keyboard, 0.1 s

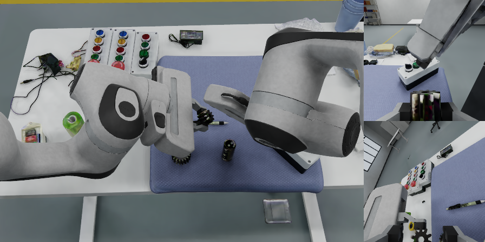R 91 643 420, -59 59 55, 71 70 2, 41. L 45 681 417, 84 54 3, 3 0 -100, 27. Camera 901, 0 86 52, 100 0 0

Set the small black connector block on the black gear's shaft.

R> a6 f4 s1 L> x27
